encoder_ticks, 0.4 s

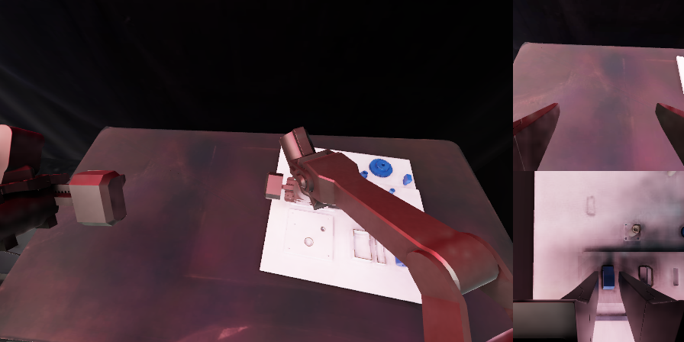R joints 21 122 90 -39 10 28, 458 -111 32, 37 -6 -93, -16 -99 0, 18. L joints -1 69 73 -45 0 0, 348 246 273, 75 -2 -66, -1 -100 1, 86. Camera 185 -16 545, 56 4 -83, 3 -100 -3
2285,3436,3075,1604,2165,2366,18,2042,2836,2877,1538,2052,2043,86

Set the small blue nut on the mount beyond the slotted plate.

2257,3410,3111,1550,2156,2341,30,2042,2836,2877,1538,2052,2043,86
